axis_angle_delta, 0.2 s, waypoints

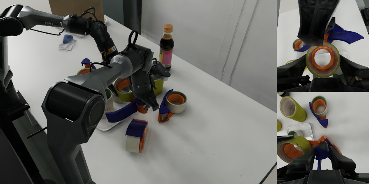R 321 -162 164, 20 11 -97, -18 -97 -15, 40. L 327 -64 162, 10 -52 -85, -97 12 -19, 90. Camera -74 -582 749, 48 54 -69, 75 -66 0

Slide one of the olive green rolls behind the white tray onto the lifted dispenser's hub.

right position: 0.0 0.0 0.0; gripper: 0.0
left position: 0.2 0.1 -0.3; rotation: 0.93 -0.36 -0.05 1.3; gripper: 4.9
